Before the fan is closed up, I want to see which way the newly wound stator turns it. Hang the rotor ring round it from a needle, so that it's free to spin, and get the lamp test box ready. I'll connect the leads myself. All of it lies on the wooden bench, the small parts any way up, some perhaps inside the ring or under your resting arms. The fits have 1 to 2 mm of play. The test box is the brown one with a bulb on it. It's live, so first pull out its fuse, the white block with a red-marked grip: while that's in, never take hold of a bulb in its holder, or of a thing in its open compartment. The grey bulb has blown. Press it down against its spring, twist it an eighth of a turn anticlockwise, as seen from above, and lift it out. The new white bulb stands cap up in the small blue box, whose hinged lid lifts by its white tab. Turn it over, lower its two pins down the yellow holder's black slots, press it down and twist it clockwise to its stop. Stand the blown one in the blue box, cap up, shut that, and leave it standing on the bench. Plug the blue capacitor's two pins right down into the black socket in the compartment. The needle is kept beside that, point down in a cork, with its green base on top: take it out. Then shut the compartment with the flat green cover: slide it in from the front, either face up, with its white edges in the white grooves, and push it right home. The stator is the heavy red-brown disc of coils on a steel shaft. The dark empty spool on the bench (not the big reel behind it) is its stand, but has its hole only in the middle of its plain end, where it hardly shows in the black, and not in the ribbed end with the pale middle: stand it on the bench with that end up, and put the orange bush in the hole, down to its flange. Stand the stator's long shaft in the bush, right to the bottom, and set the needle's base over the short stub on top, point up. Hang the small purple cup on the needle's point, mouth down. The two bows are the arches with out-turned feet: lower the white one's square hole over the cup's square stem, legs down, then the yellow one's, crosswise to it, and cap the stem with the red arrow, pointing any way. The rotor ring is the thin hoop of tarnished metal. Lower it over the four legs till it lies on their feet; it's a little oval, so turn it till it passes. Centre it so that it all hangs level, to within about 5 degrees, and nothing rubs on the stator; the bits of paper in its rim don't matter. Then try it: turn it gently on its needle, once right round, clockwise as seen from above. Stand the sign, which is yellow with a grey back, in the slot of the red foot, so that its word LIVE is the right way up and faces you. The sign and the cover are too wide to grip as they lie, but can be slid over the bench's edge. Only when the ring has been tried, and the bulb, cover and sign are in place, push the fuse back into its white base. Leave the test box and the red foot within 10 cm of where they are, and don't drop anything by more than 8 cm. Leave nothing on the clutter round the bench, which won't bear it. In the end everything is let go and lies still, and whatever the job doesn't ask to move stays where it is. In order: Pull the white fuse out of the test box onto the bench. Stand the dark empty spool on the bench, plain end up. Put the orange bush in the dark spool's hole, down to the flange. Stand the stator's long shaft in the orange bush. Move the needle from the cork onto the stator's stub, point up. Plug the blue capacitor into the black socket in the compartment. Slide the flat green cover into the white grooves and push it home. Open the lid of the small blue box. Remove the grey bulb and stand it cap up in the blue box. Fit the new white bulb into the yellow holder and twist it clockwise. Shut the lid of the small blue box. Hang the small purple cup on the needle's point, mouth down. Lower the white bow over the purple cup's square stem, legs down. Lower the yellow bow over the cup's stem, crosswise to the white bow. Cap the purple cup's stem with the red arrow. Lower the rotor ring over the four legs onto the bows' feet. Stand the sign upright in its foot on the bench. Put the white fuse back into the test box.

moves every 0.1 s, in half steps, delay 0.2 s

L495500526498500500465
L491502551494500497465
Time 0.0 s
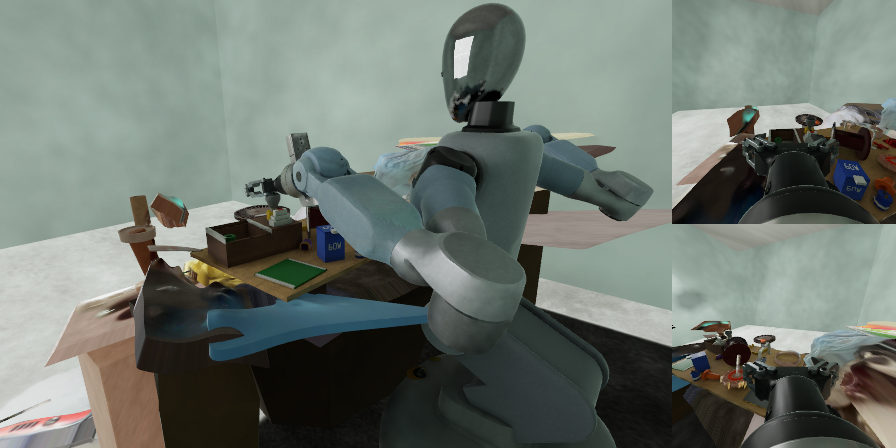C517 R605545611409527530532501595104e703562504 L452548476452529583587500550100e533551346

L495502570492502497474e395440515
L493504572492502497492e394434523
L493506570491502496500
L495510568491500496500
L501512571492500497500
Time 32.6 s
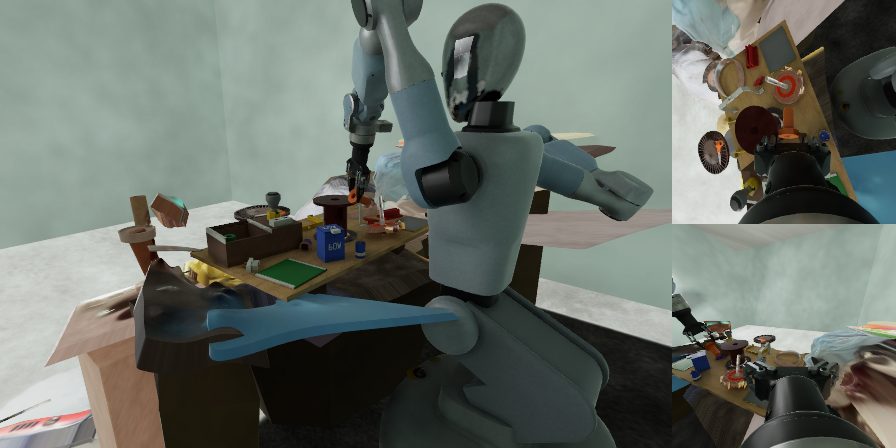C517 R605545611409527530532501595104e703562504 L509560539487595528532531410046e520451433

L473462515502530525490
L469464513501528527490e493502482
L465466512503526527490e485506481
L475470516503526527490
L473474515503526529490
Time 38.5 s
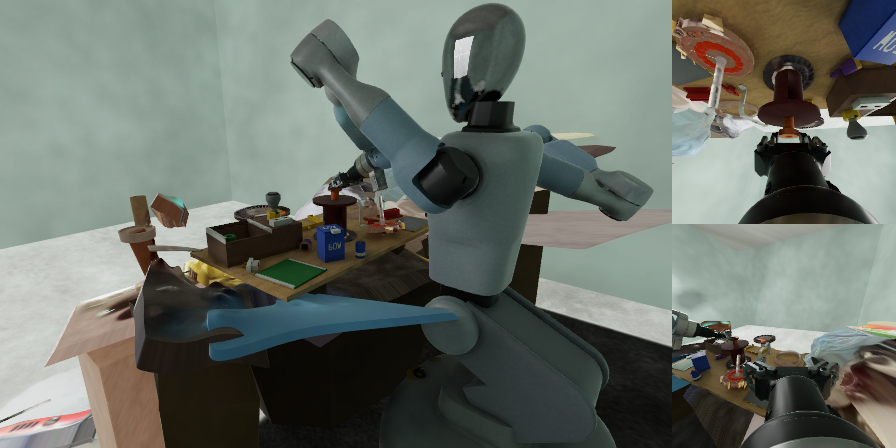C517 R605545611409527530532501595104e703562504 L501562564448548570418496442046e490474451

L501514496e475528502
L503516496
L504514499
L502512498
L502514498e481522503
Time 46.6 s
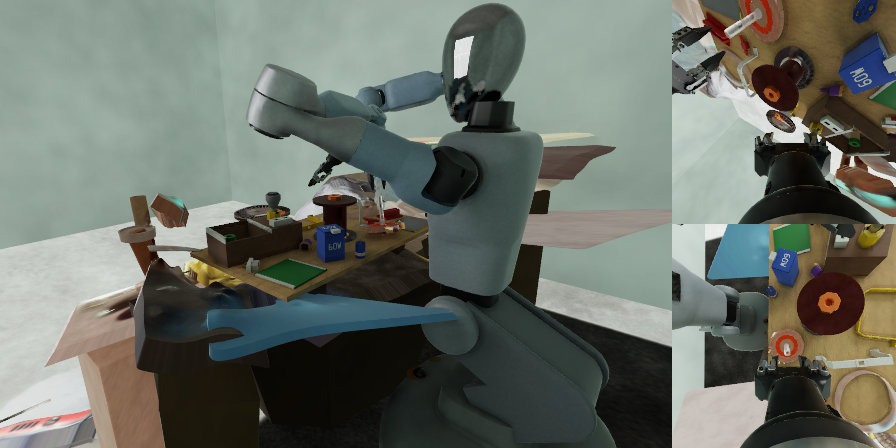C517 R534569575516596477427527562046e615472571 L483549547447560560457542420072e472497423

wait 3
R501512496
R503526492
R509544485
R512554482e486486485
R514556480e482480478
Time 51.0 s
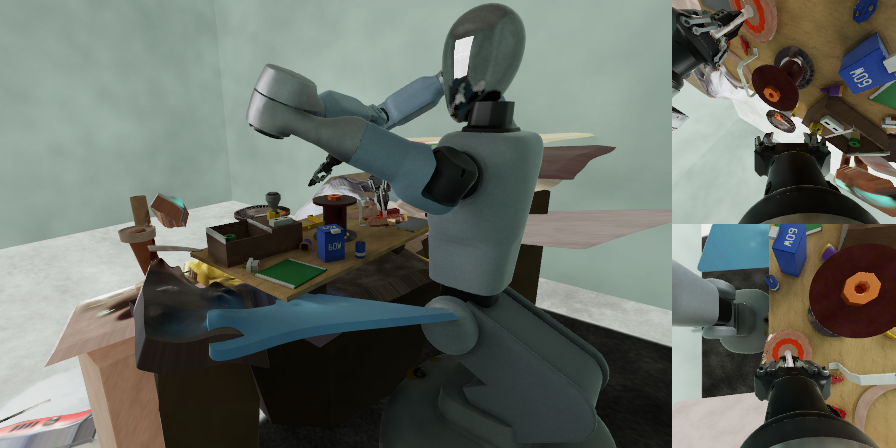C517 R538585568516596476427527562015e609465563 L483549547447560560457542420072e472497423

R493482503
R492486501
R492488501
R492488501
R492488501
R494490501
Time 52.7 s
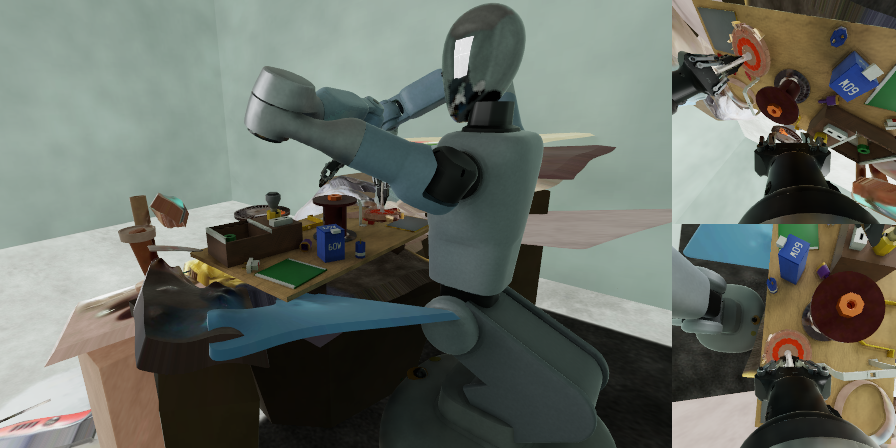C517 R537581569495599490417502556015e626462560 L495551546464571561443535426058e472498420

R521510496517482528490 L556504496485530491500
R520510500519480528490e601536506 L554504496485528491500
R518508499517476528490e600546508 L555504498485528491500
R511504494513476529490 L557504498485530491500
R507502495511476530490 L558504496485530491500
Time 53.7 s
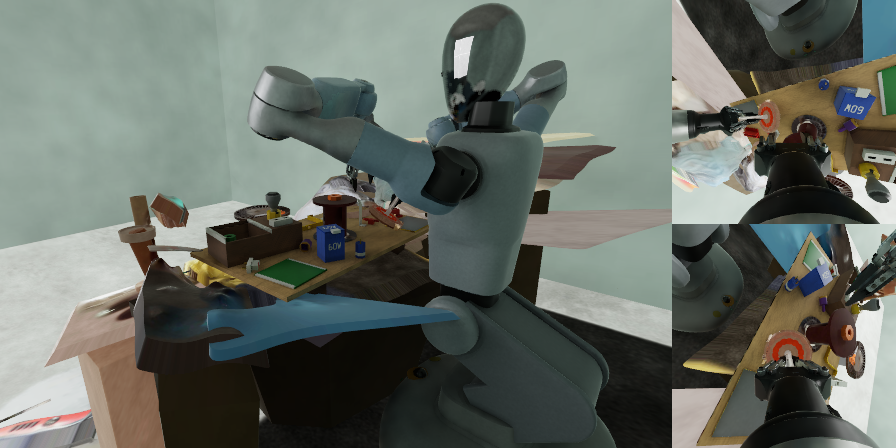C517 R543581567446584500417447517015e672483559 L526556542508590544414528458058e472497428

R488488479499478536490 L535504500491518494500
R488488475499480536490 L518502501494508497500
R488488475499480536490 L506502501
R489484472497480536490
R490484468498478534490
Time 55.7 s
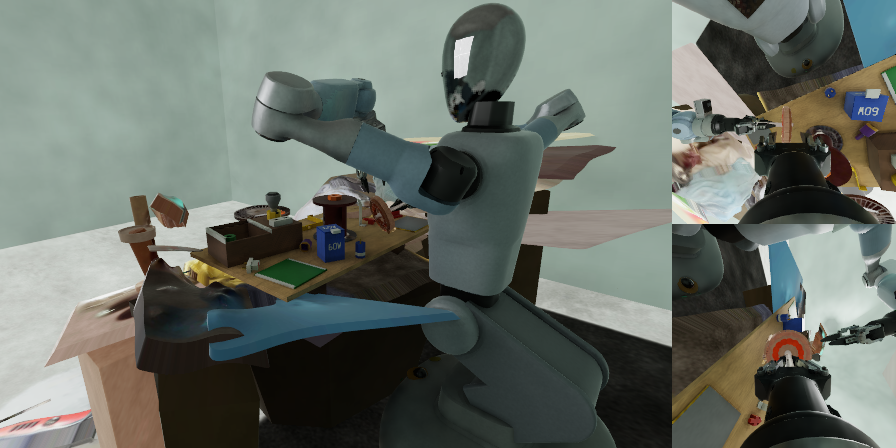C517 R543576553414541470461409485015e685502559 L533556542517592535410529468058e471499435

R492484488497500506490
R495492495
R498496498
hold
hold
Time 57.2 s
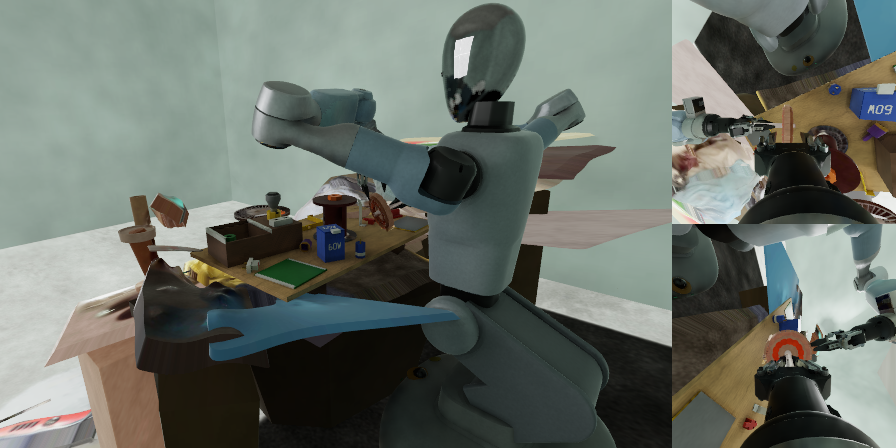C517 R542573551413539469464408487015e685502559 L535564545518592535410530469058e470503439

L509534508
L507526505
L508522503
L506520503
L506518503
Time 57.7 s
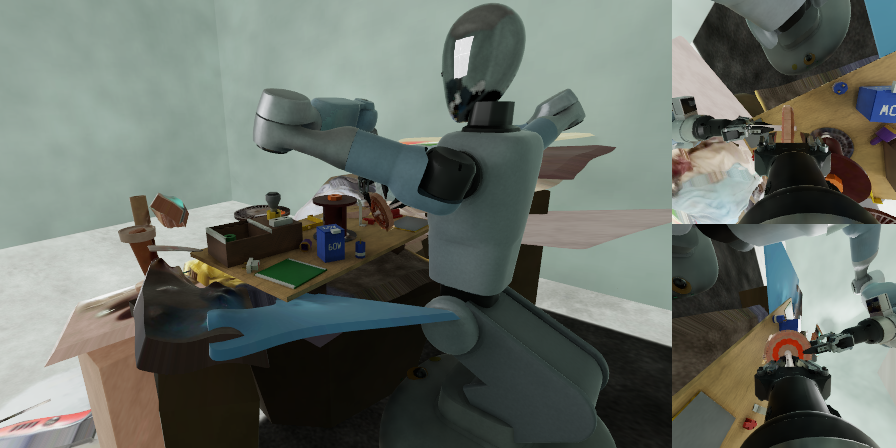C517 R542573551413539469464408487015e685502559 L536570548518592536410530469058e469506443

L504512501
L504510501
L504512503
L504516503
L502512500
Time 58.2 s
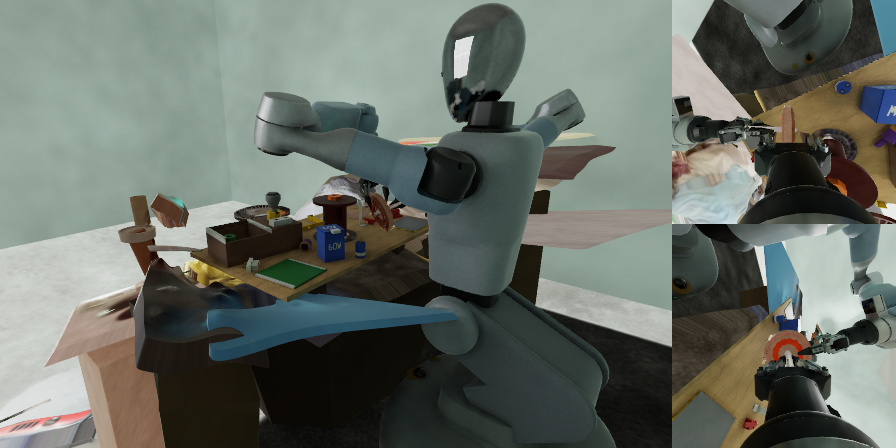C517 R542573551413539469464408487015e685502559 L537572549518592536410530469058e469507444

L502506500
L500502500500500500460
L500502500500500500460
L500502498500500500460
L500502498500500500474
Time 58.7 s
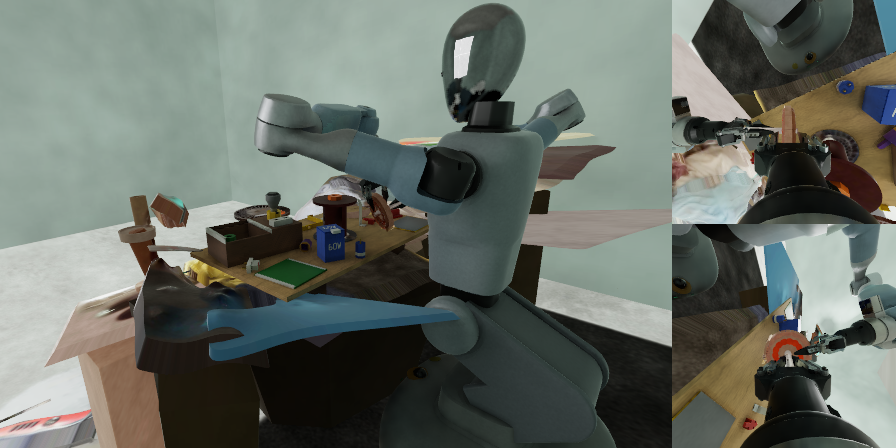C517 R542573551413539469464408487015e685502559 L537574549518592536410530469027e469508445

L502502498500502500475
L502502498500502500475
L500502498500500500475
hold
hold
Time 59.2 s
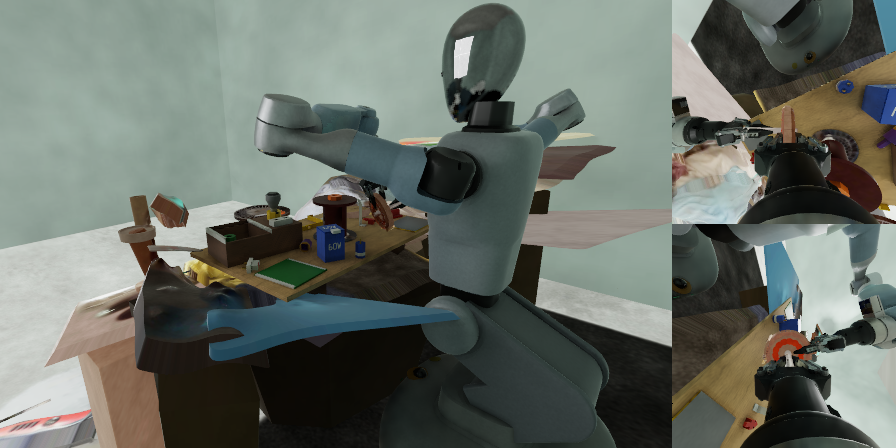C517 R542573551413539469464408487015e685502559 L537574549518592536410530469026e469508445

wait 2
R500500500500500500540
R500500500500500500540
R502504502500500500540
R505512507503500496524 L499490506
R507518505501500494511 L500486510
R506514501 L501486508
R504510501 L501488508
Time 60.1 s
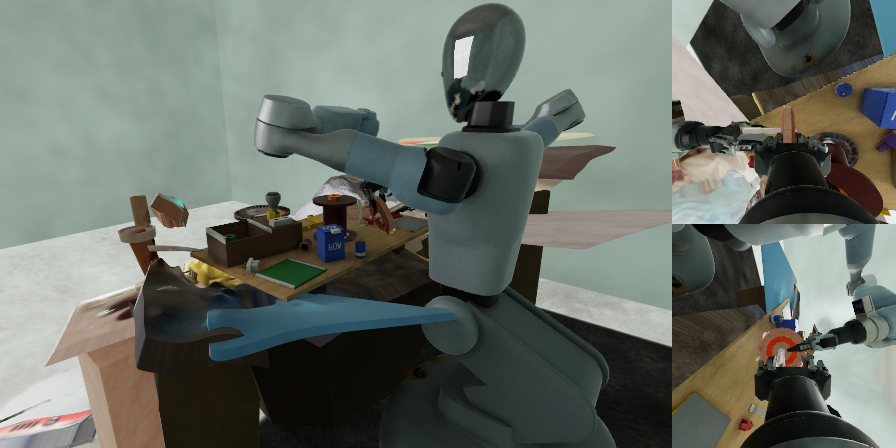C517 R541572551413537468465407487064e685502559 L537576548518592534410529469026e469508445

R504508499 L501490506
R502504500 L499494504
R517496505
R534488512
R551482522
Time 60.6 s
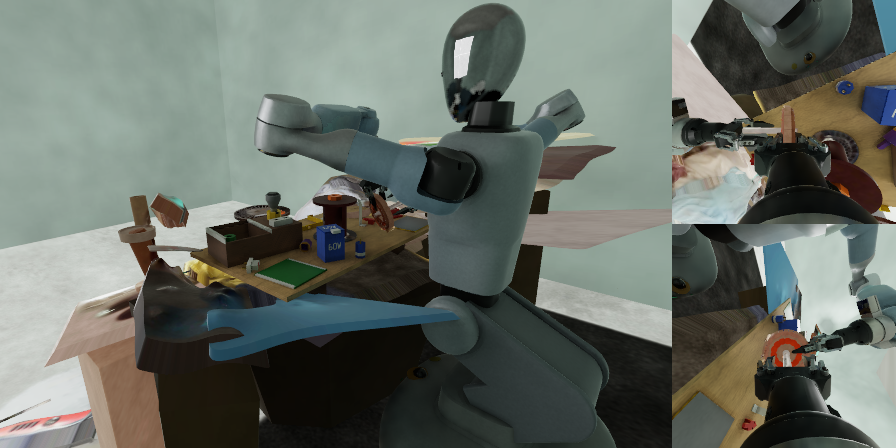C517 R543572551413538468464407487065e685500558 L537574549518592535410530469026e469508445

R556478525
R539486521
R531488518e488456477
R534486514e484452477
R534492514
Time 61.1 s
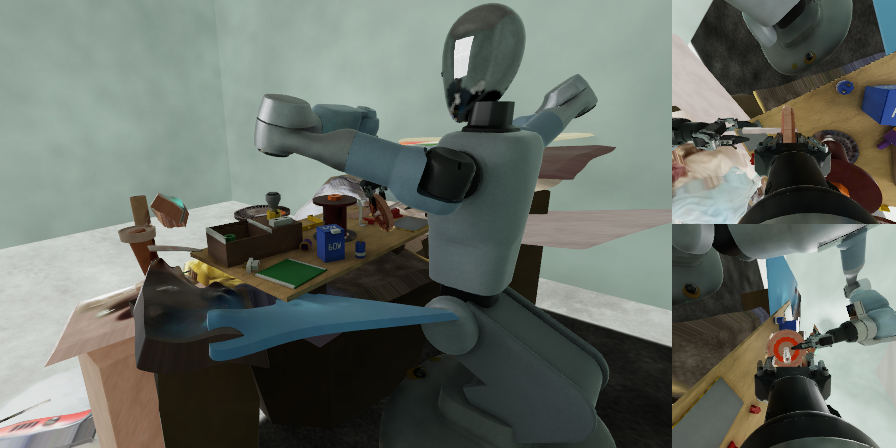C517 R555567556413538468465407487065e686490549 L537574549518592535410530469026e469508445

R526494511
R517494509
R515494509e479470494
R513492506e472464497
R513498505
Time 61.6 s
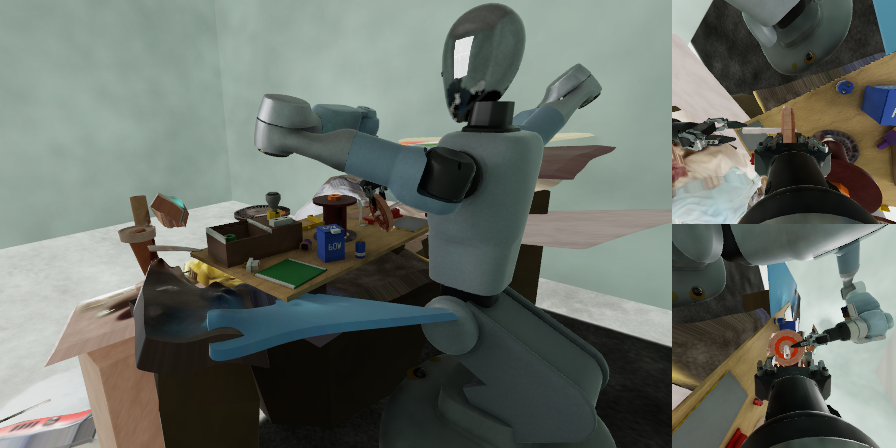C517 R560565558413538468465407487065e683483545 L537574549518592535410530469026e469508445

R511498504
R511498504
R509496506e474472499
R509494506e465464502
R509500504
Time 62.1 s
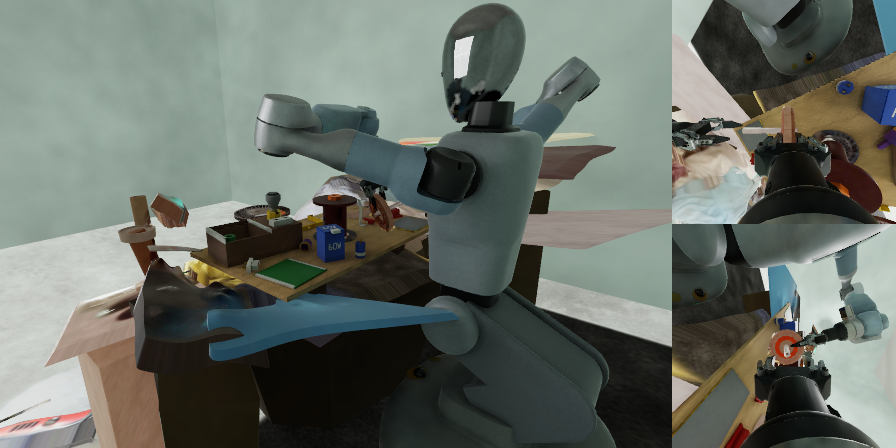C517 R563564559413537468465407487065e680479544 L537574549518592535410530469026e469508445

R504500501
hold
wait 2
R492482519507504505500 L502502500501506508490
R486464540512506510500 L504504503501510516490
R482450552514508515500 L504506503500514522490
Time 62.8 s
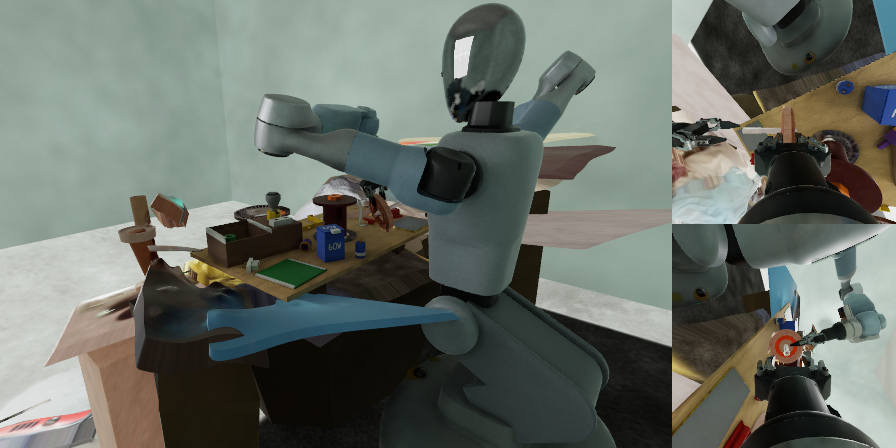C517 R563562561412537471466407485065e676474544 L538574549516592536408527471026e470506447

R482448556516508515500e485482493 L504506501500514524490
R484448554516508513500e479476494 L502508502502512525490
R492472533509504506500 L498508500501508516490
R491470529509504508500 L500508500500512520490
R487458538512506510500 L501508504500518531490
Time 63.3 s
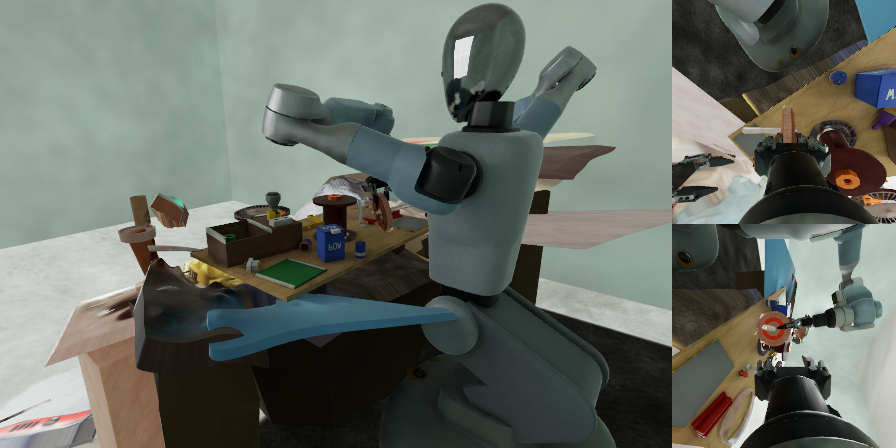C517 R560551572407531480474406476065e675472542 L540575550504593536402511482026e475501455

R491468527509504508500e489486494 L513504505500522535490
R498488510e482482499 L520500504500524535490
L527480507502528531490e550440538
L535462511505530527490e552434526
L517444517509530526490
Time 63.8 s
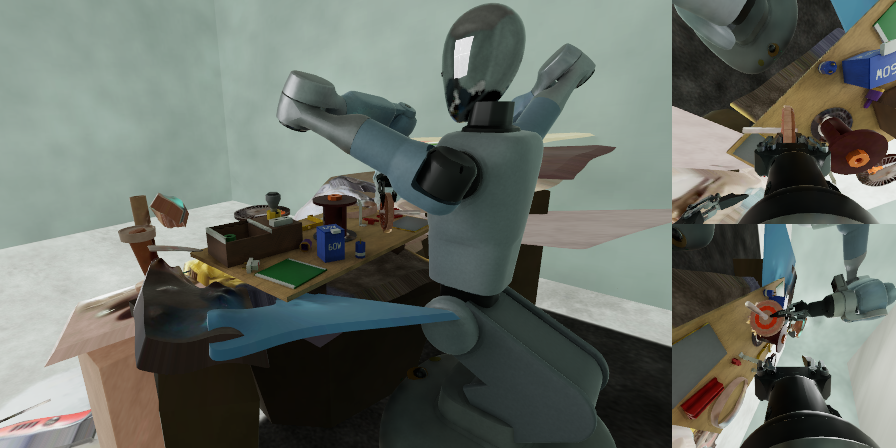C517 R559547576405528483477406473065e674471541 L548574551490592537401488501026e481494463

L498436524512532525490
Re484486499 L474438528516530525490
Re482484499 L462444528518526524490e548402430
L449450523518526526490
L434452518517524532490e574392410
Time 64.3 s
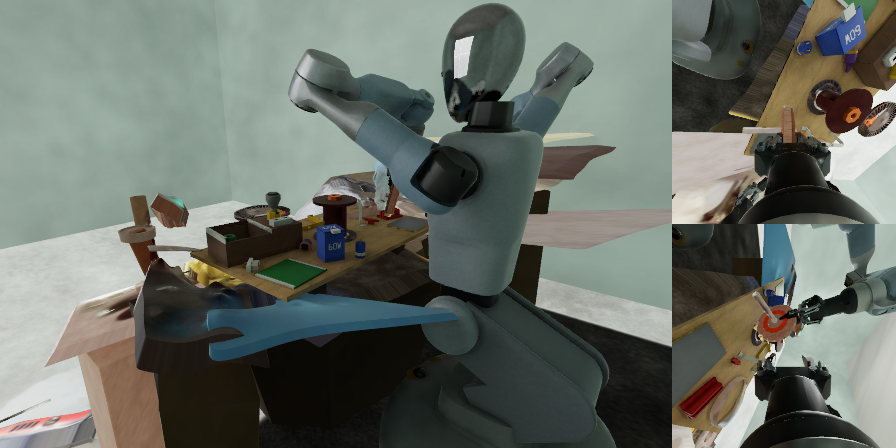C517 R559547576405528483477407473065e672469542 L551560554487585552410468531026e490479458

L419456522518520532490e536446429
L427460521519520528490
Re484488499 L432464518520520526490
Re482486499 L434466518520520526490e488500447
L434470516520520526490e498492445
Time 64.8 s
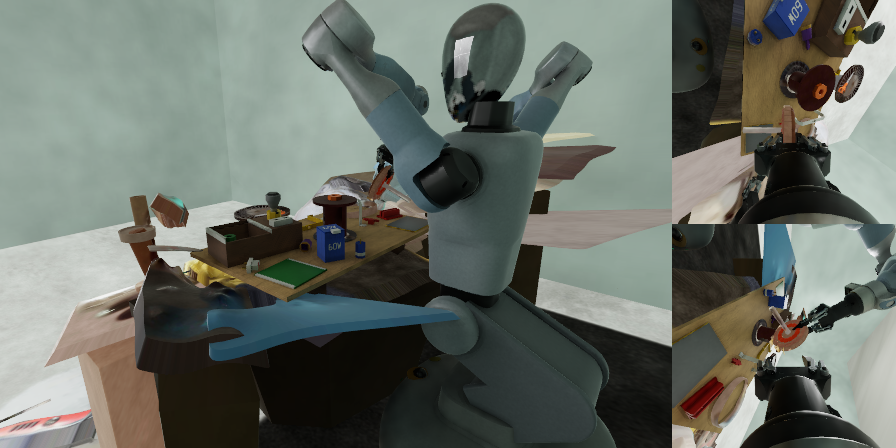C517 R559547576405527483478406473065e671469542 L539552557483572567430443543026e496466441

L432466516523520529490
L430464515525520527490
L435468512524520525490e507492440
L435472508524516525490e518484444
Re486488499 L430466505525514529490
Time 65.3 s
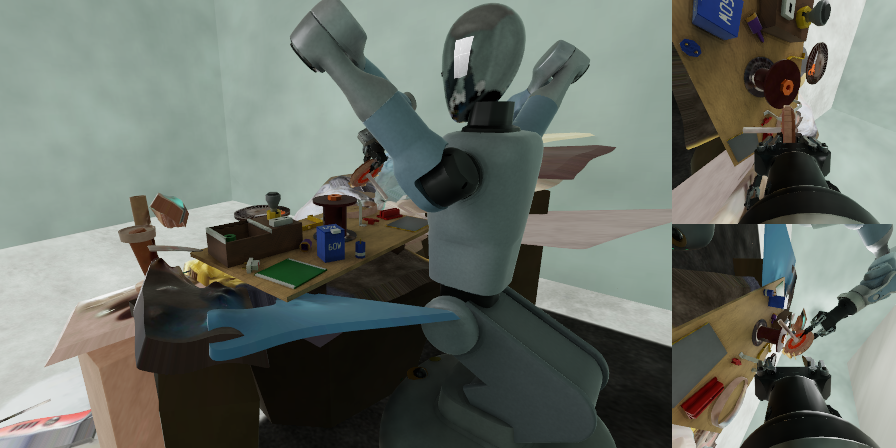C517 R559547576405528483478406473065e669467542 L526546559486555582455423544026e493468429

Re484488499 L431462508530514526490
L436464504532514524490
L439468499532512524490e481524458
L440472495532510522490e483524462
L445470492532510522490
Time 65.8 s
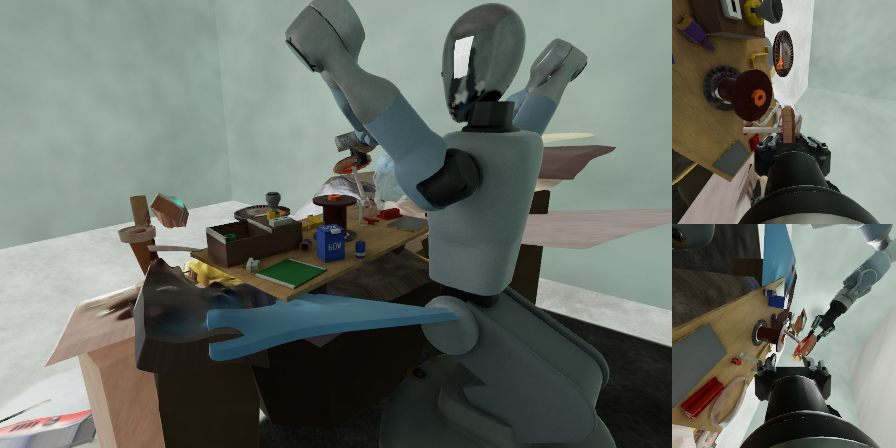C517 R559547576405528483478406473065e668466542 L514541560490534594478407531026e492470418

L447468490533506520490
L463480493522502512490
Re488490498 L471484493521502510490
Re486490499 L475476491524502513490
L469474490524500511490
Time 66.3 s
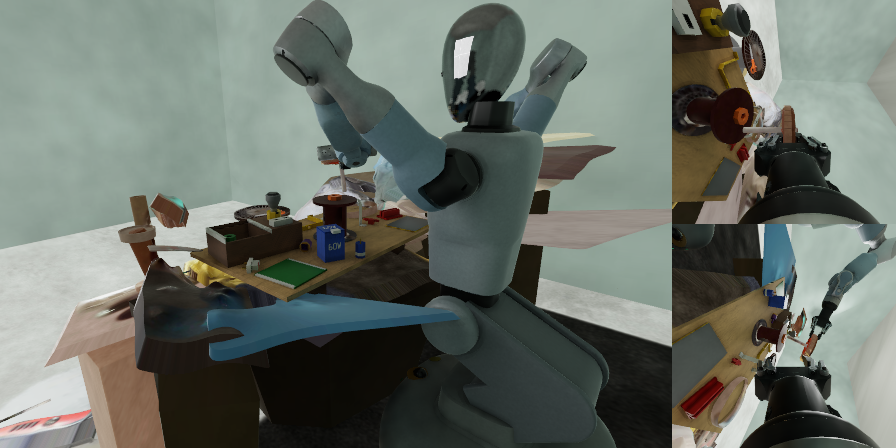C517 R559547576405527483478406473065e667466543 L506539558494513599495401513026e487475413

L475482491519500508490
L483492495513500505490
L484494497511498504490
L486496497511498504490
L486494497511500504490
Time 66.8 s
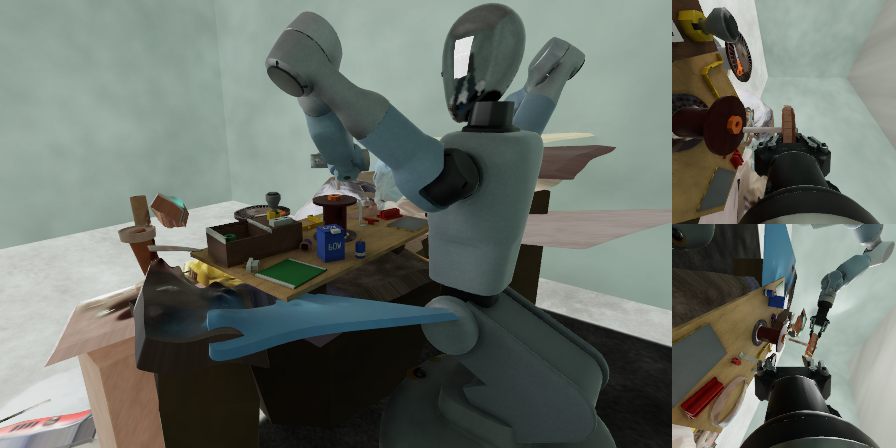C517 R559547576405528483478406473065e666465543 L502538557495502600500400502026e484479413

L489496496509500504490
L487494495509498504490e502496513
Re490492498 L488488498510498502490e504492509
Re490492498 L494486499506500501490
L494480499508500503490
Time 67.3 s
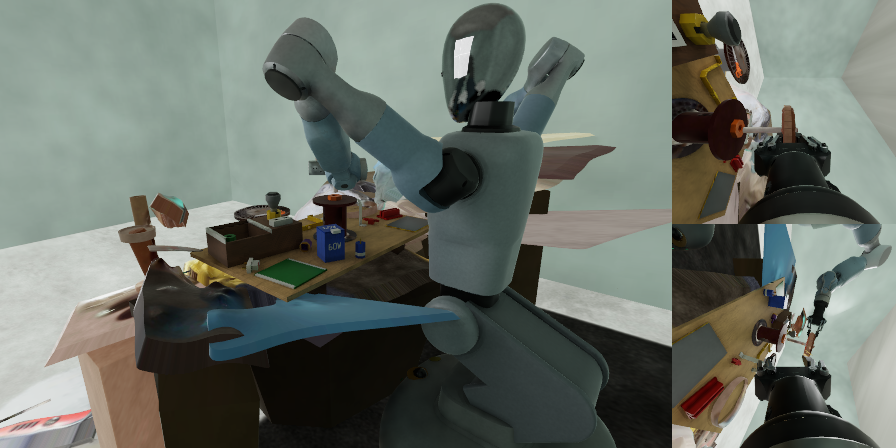C517 R559547576405527483478406473065e665465543 L501541556495499600501400499026e483480415

L492480501508498503490
L492482501508498501490
L496490499
L500494500
L498496500
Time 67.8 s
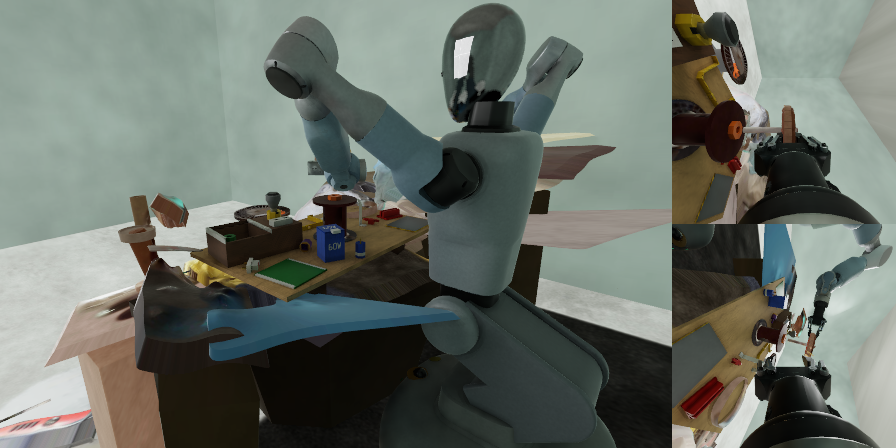C517 R559547576405528483478406473065e665465543 L500539556495496600502400496026e483479415

hold
hold
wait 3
L500504500
L500506500
L500512500
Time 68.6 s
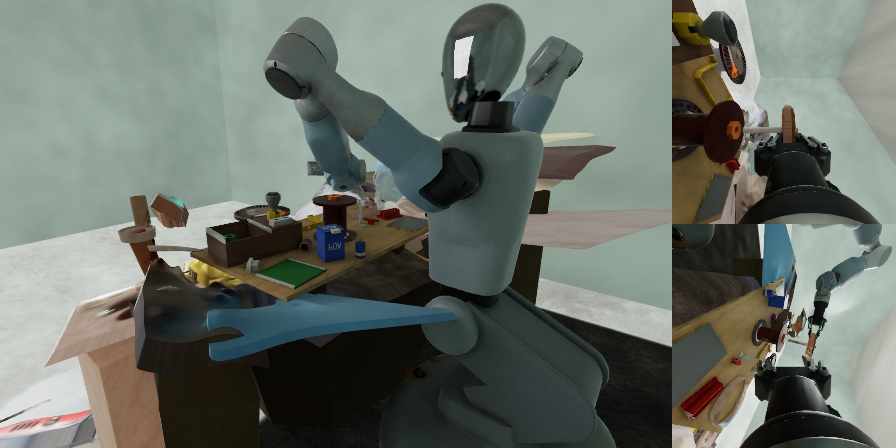C517 R559547576405528483478406473065e664465543 L500539556495495600502400495026e483479416

L502514502498502500490e505490515
L502512502e509484516
L500510500
L498508500
L502508502
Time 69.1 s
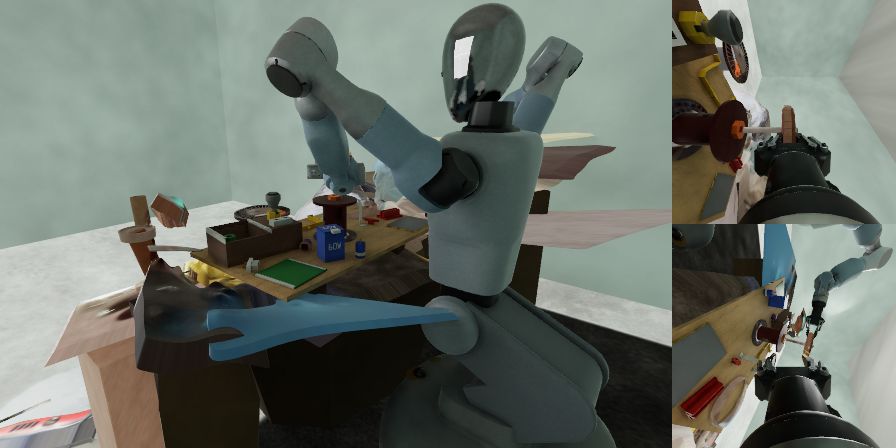C517 R559547576405528483478406473065e664465543 L500541556496496600502400496026e483479418

L502510500
L502508500e507488516
L502508500e509486518
L502510500
L500510500
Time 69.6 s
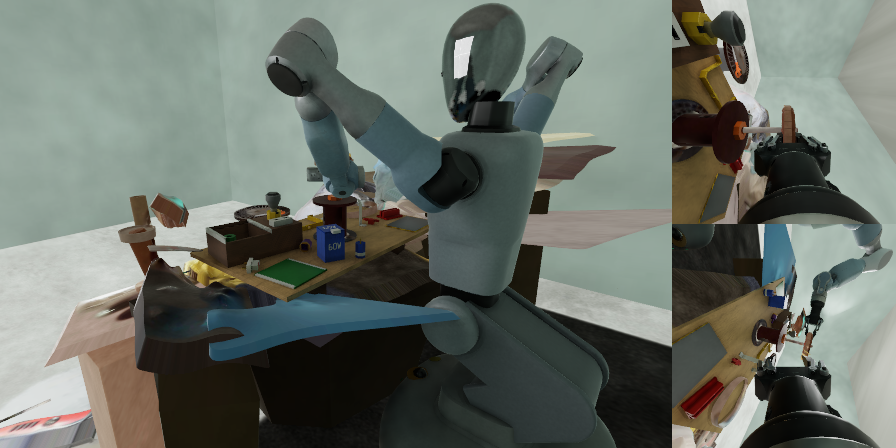C517 R559547576405528483478406473065e664465543 L500543556496496600502400496026e483478420

L500514500
L502514500
L502512500e507490518
L502512500e506490521
L500512500
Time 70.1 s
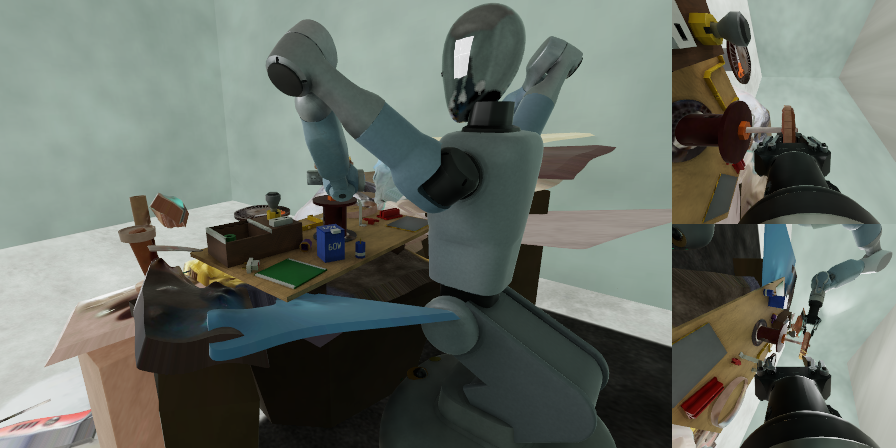C517 R559547576405528483478406473065e664465543 L500546556496496600502400496026e483478423

L500510500
L500514500
L502512500
L502512500e507492518
L502512502e506492521
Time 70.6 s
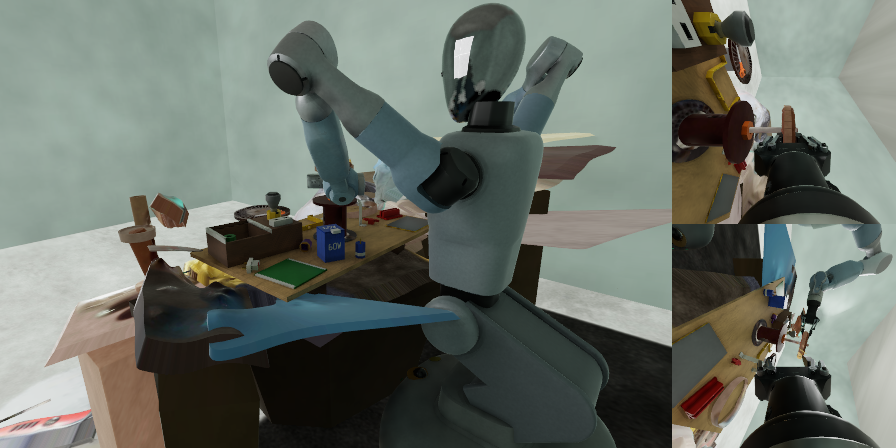C517 R559547576405528483478406473065e664465543 L500548556496496600502400496026e483478426

L500512500
L498512500
L500514500
L502512500
L502514500e505494519
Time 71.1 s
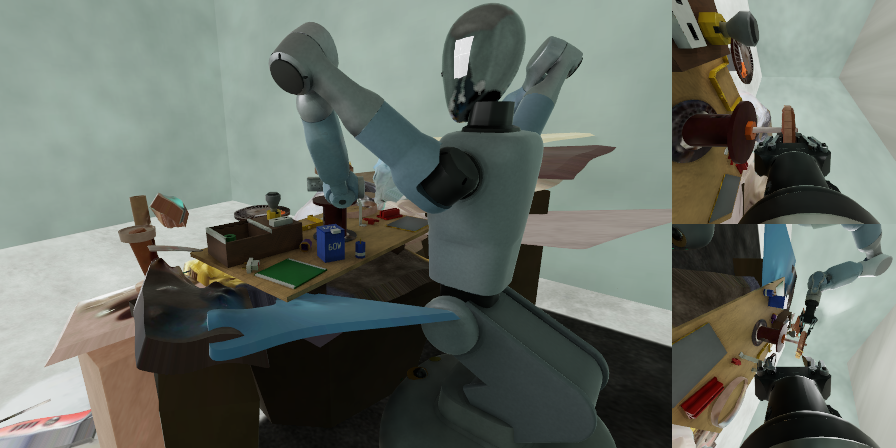C517 R559547576405528483478406473065e664465543 L500551556496496600502400496026e483478430

L502514500e506494521
L502514500
L500514500
L500514500
L500512500
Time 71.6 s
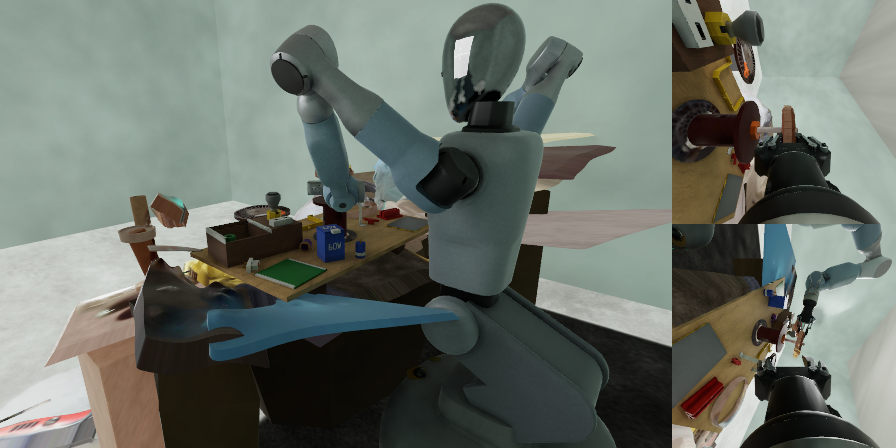C517 R559547576405528483478406473065e664465543 L500553557496496600502400496026e483478433

L502512500
L502512500e505496519
L502512500e507494520
L502514498
L500516498
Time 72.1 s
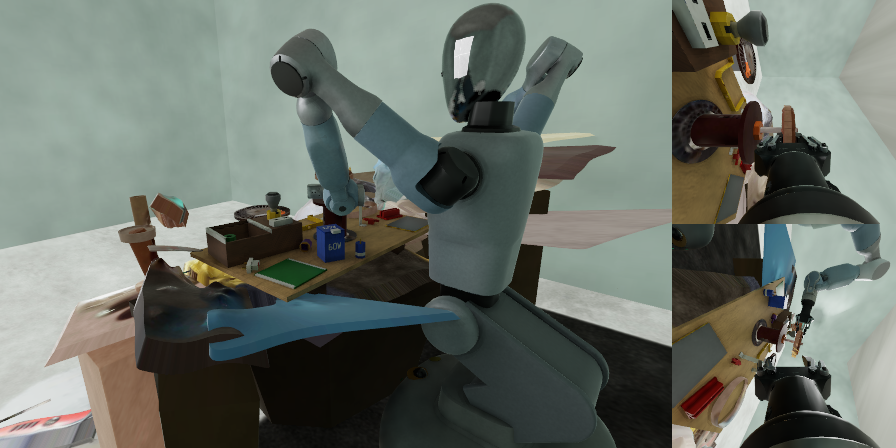C517 R559547576405528483478406473065e664465543 L500555557496496600502400496026e483479435

L500512500
L502514500
L502514500
L502512500e505496517
L502512500e507494520
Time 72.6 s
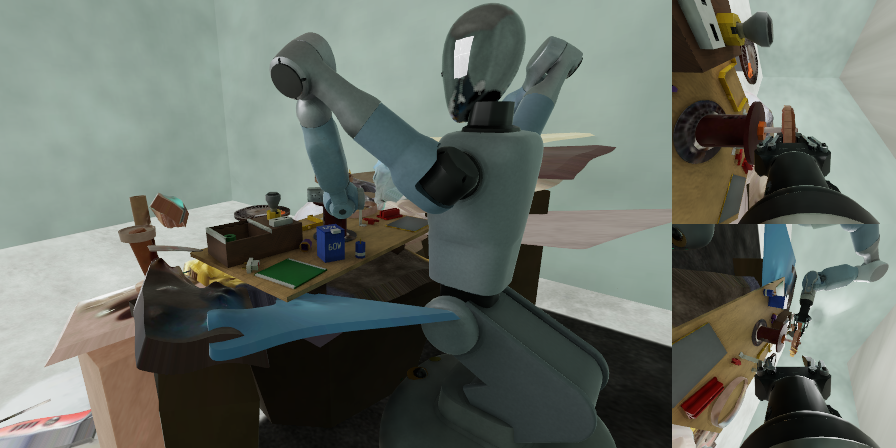C517 R559547576405528483478406473065e664465543 L500558556496496600502400496026e482480438

L502514500
L500512500
L500512498
L502510500
L502508500
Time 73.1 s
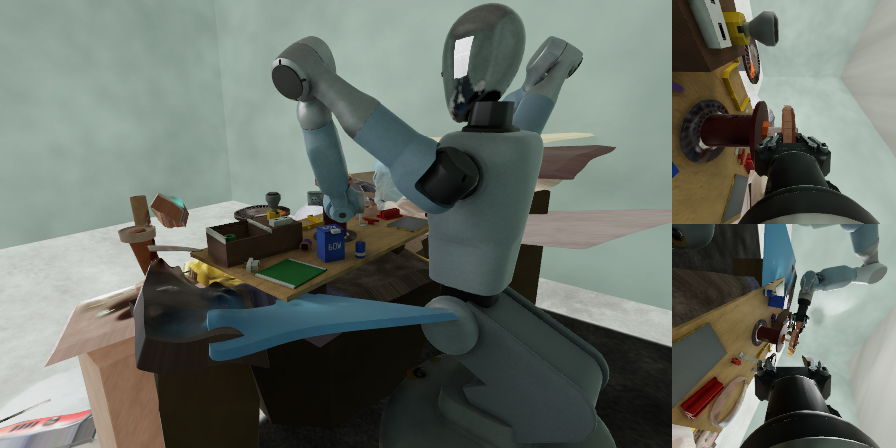C517 R559547576405528483478406473065e664465543 L500560557496496600502400496026e482480440

L502508500
L502508500
L502506498
L502506498
L502508498
L502506498
L502506500
L502506500498500500519
L500506498498500500519
L500506498498500500517
L498514498496500499505
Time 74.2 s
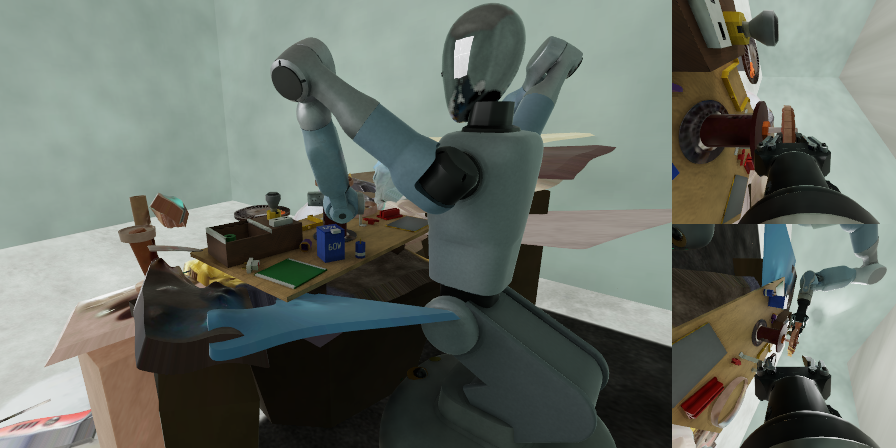C517 R559547576405528483478406473065e664465543 L500559557496494600503400494039e482481441

L498514498
L498510498
L500508498
L502504480
L503502462
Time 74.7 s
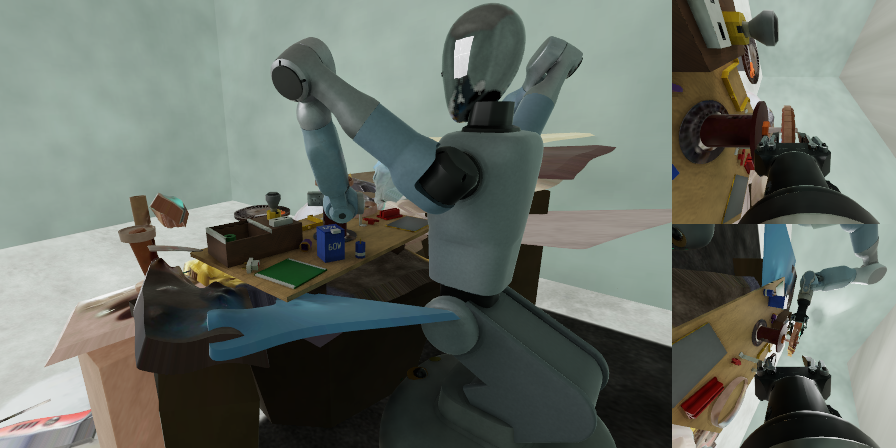C517 R559547576405528483478406473065e664465543 L500560556496495600503400496044e482480439

L501498441
L503498429
L501500451e516478489
L489502461490498498519e541452489
L480502456482498499519
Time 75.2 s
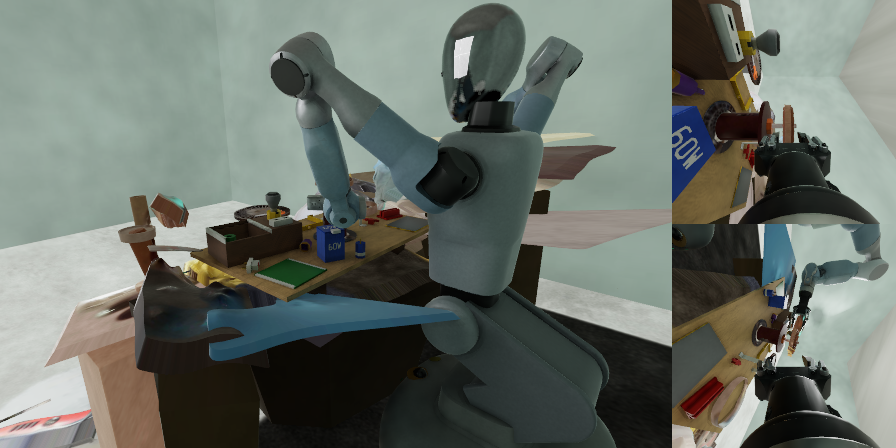C517 R559547576405528483478406473065e664465543 L501561543496497600502400497047e487474431

L460496462472496499514
L449494478465496500500
L441486487465496504500e613418474
L435490486464494506500e605434485
L432494483464492508500
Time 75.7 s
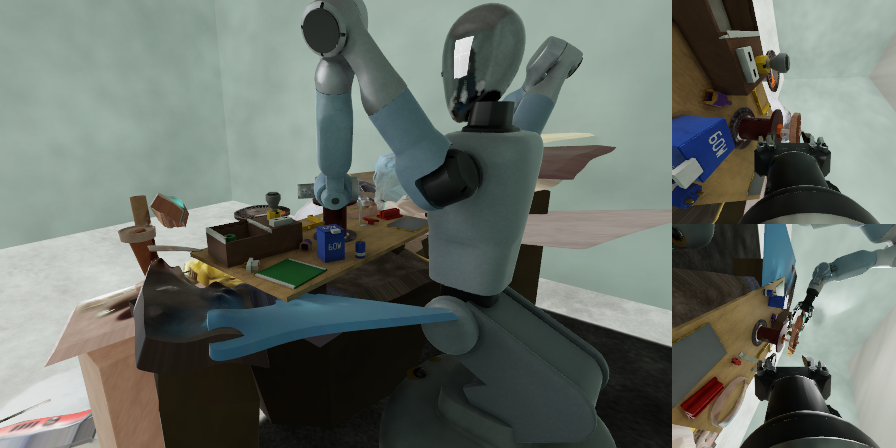C517 R559547576405528483478406473065e664465543 L492562536495524597499403524063e503461426

L428494481466492508500
L426498480468492510500
L425500478468490510500e525490488
L448498486479494506500e499502473
L450494493485494505500
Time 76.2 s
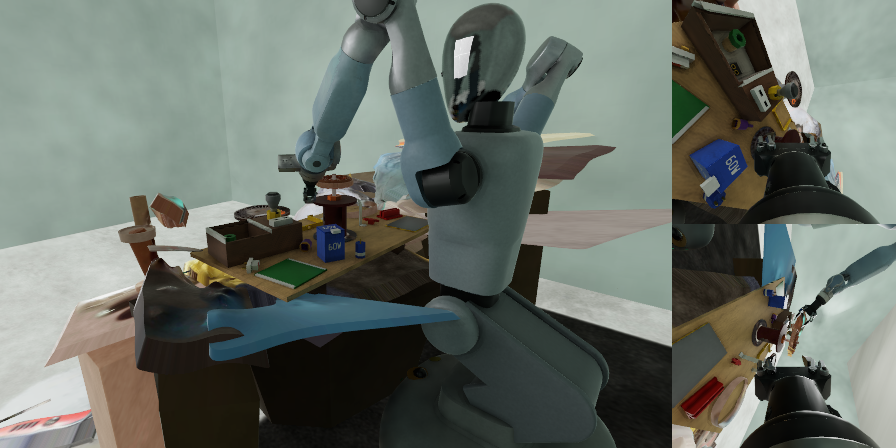C517 R559547576405528483478406473065e664465543 L474564529485556582501418557063e520451426

L440508485477492506500
L445508488479492506500e491504504
L441510489479492504500e476510500
L439512489477492502500
L440508493479492502500
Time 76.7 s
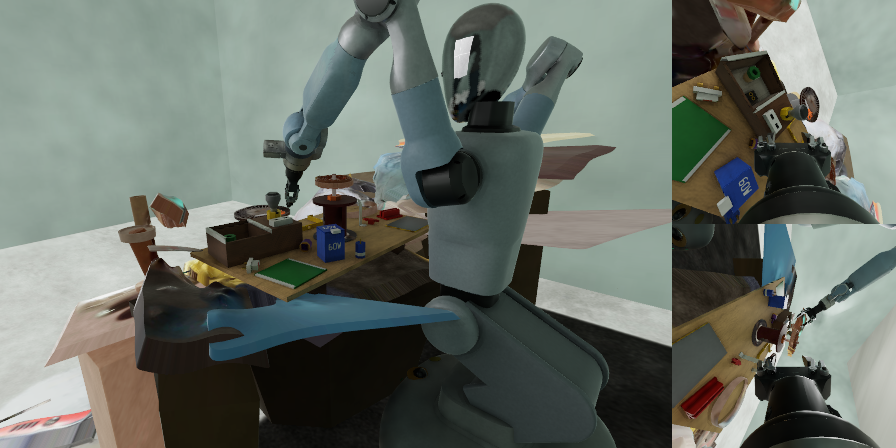C517 R559547576405528483478406473065e664465543 L462566524478569569500429571063e520451427

L440510493477494502500e472512521
L434516492471492501500e457520523
L443508498480494500500
L445508502478496498500
L436518492470494496500
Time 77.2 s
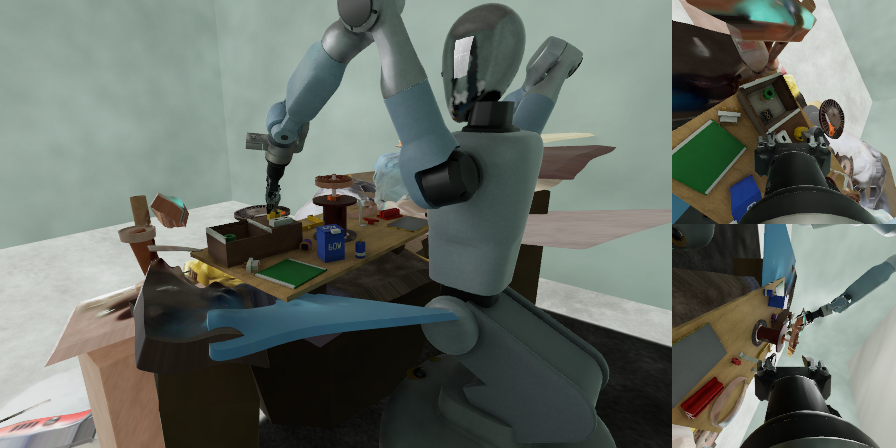C517 R559547576405528483478406473065e664465543 L446570520474584548495450586063e512455434

L449510501480494500500e457526525
L451512499478496500500e449534521
L450516497474496495500
L457510502480498498500
L465508500484498501500
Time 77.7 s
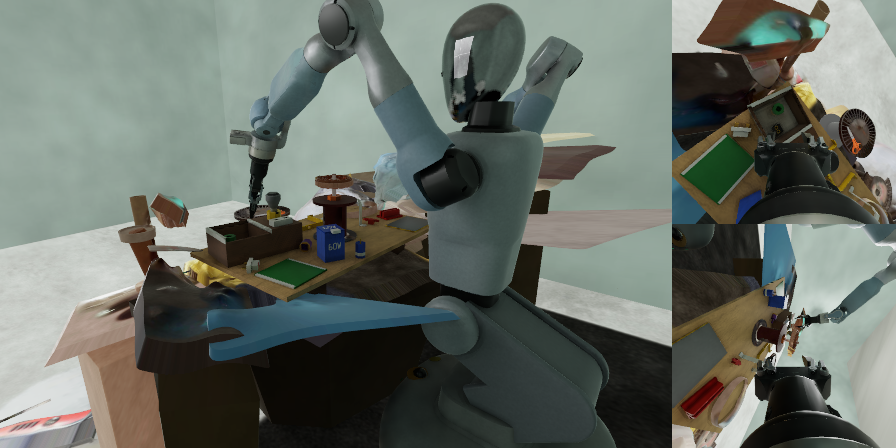C517 R559547576405528483478406473065e664465543 L433573518475594525490472595063e503461443

L471512495482500501500e460534517
L472514495482500499500e455538510
L477510502488498498500
L485504505492500501500
L489504502494500501500e477520502
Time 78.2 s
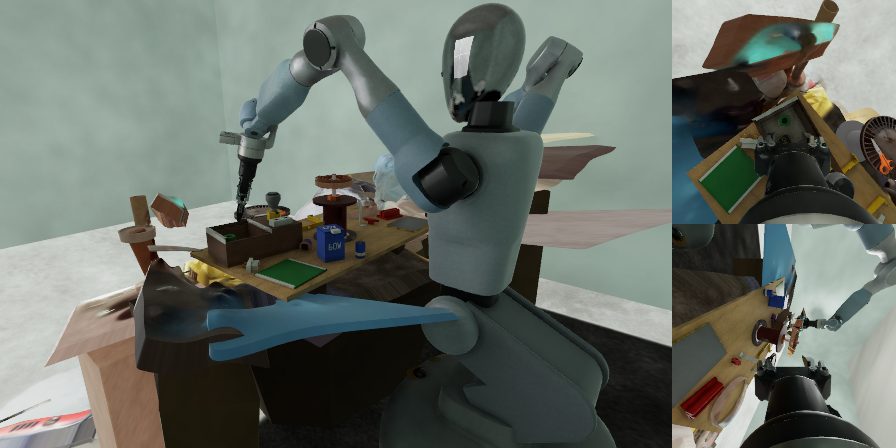C517 R559547576405528483478406473065e664465543 L427576516475596510489486598063e497468450

L490506498492500499500e472522495
L490508500494500497500
L487506502494500499500
L488504498492500501500
L492504499494500501500e482518499
